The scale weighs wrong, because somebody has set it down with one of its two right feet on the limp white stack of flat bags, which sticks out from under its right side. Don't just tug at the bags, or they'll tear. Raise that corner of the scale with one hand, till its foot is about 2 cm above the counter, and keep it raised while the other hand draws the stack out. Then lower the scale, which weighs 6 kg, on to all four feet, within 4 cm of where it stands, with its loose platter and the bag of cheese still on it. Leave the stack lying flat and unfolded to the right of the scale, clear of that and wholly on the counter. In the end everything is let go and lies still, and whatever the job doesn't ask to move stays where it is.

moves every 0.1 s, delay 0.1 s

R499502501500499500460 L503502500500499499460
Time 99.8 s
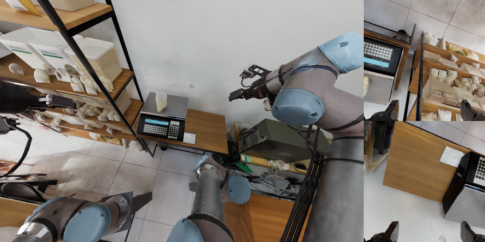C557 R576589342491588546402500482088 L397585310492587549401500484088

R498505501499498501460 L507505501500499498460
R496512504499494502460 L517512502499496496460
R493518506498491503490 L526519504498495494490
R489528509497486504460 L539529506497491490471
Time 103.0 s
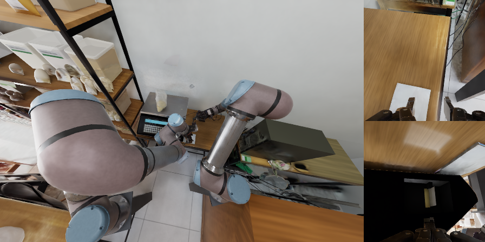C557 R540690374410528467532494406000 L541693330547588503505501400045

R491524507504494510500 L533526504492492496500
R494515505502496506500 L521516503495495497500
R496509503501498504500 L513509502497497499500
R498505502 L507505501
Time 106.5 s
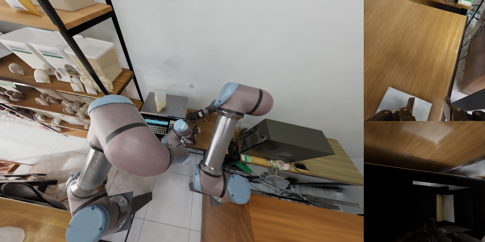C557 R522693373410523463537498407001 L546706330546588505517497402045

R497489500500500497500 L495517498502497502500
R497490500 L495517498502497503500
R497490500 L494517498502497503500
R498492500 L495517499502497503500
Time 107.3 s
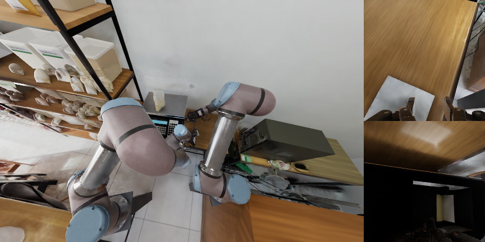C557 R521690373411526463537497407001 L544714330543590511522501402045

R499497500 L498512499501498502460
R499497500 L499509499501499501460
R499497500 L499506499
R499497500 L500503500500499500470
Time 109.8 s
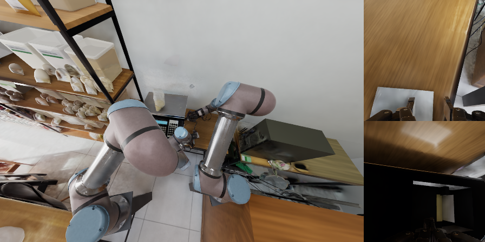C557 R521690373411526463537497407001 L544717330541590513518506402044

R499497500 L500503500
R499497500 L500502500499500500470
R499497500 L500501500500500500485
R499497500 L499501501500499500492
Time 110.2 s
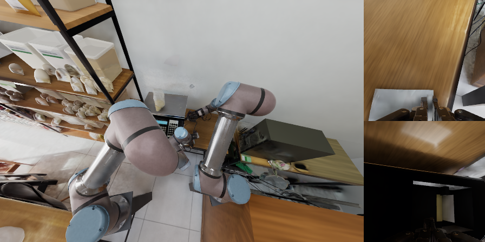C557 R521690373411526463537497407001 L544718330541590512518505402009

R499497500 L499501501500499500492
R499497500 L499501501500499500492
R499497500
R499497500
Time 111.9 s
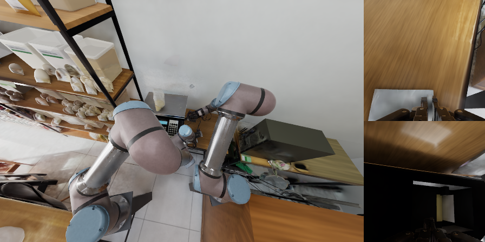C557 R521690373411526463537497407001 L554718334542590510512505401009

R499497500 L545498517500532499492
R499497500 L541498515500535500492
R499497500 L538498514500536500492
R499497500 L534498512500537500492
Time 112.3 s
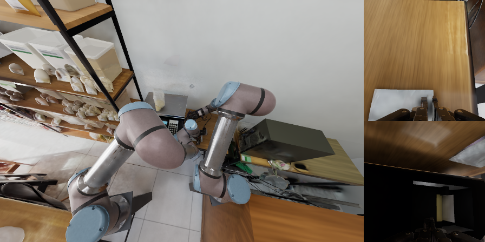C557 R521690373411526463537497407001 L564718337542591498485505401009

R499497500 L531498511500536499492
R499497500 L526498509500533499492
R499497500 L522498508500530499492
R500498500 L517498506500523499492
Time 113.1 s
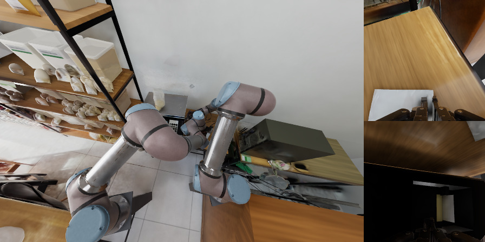C557 R521691373411526463538497407001 L573718341538590481446505416009

R503508500500500503500 L502498501
R503507500500500503500 L502499500
R503508500500500504500 L502499500
R503507500500500503500
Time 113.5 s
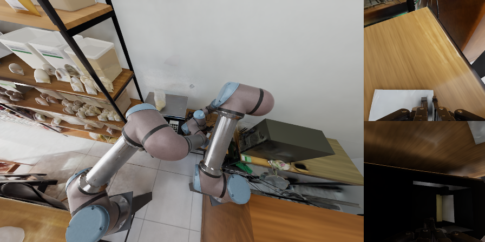C557 R522693373410524463538498407001 L574718341538590480444505417009

R503507500500500503500
R502506500
R502505500500500502500
R501505500
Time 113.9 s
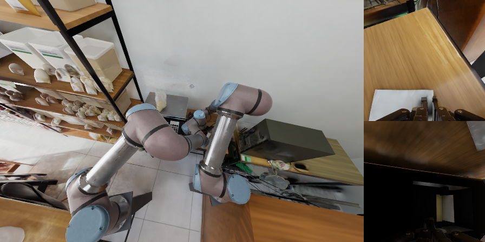C557 R523695373410522463538499408001 L574718341538590480444505417009

R501505500
R501504500
R500502500
hold
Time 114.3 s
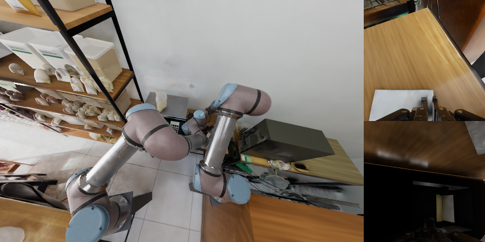C557 R523696373410521463538500408001 L574717341538590480444505417009

hold
hold
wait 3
R504501501 L499499500500500500536
R507502502 L499498500500500500536
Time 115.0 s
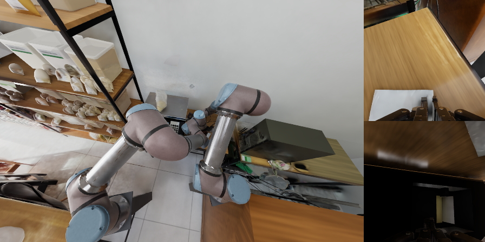C557 R523696373410521463538500408001 L574718341538590480444505417009

R513502503 L498495500500500499536
R519502504 L497492500500500499536
R525501505 L496485499500500498524
R531500506 L494479499499499497510
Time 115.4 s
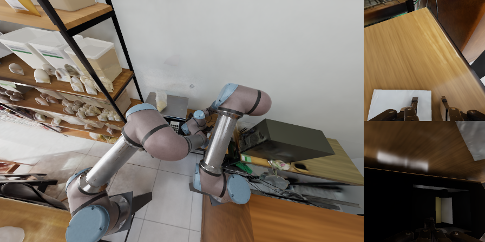C557 R526697374410521463538500408001 L573717340538590480444505417045

R534498506 L490470497499499497500
R536496507 L487462496499499496500
R534495506500500500540 L484455495499499495500
R533494506500500500540 L482449494499499495500
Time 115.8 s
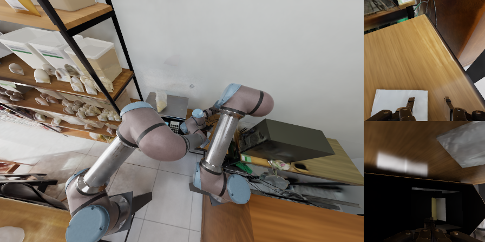C557 R534697375410521463538500408001 L571710339540589479445505417045

R528495505500500500540 L481448494498499494500
R524496504500500501540 L481447494498498494500
R519497503500500501535 L482453494498499495500
R515498502500500500520 L485459495499499496500
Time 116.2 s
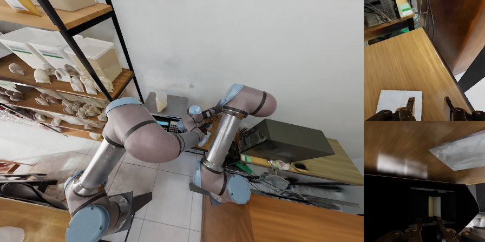C557 R541695377410521463538500408038 L566698338544587478446507416045

R511499501500500500506 L488468496499499497500
R507499501 L491476498
R504500500 L494484499
R502500500 L497490500
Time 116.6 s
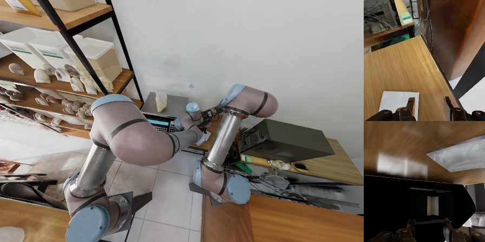C557 R543695377410521463538500407044 L564691337546586478446507416045

L498493500
L499496501
L499497501
L500497501
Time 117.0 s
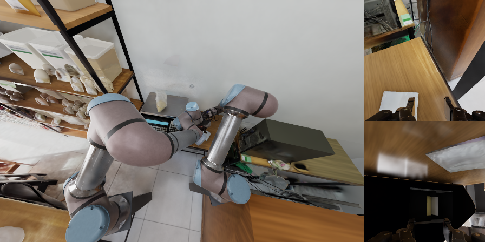C557 R544695377410521463538500407044 L563690337547586478447507416045

L500498501
hold
hold
hold
hold
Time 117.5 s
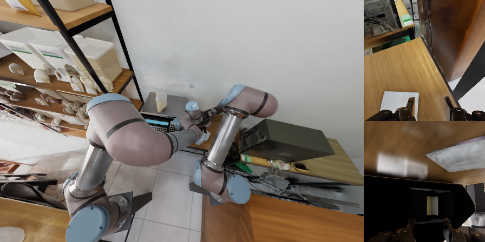C557 R544695377410521463538500408044 L563690337547585478447507416045

hold
hold
hold
hold
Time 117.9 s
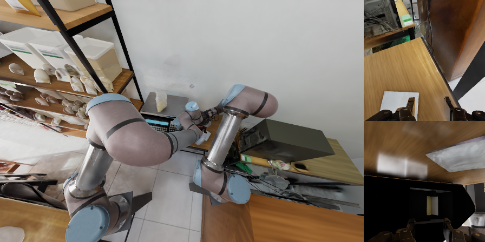C557 R544695377410521463538500408044 L563690337547585478447507416045

hold
hold
hold
hold
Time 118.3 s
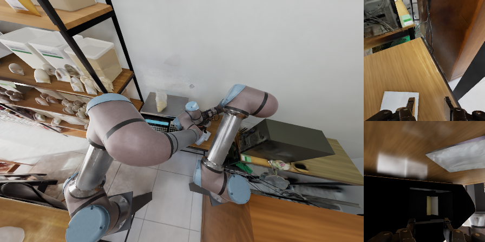C557 R544695377410521463538500408044 L563690337547585478447507416045

hold
hold
hold
hold
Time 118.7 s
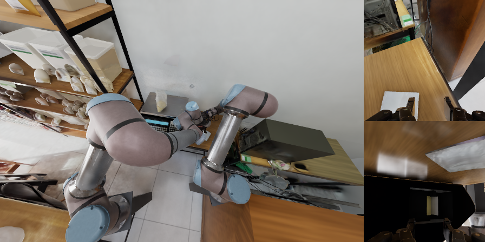C557 R544695377410521463538500408044 L563690337547585478447507416045

done
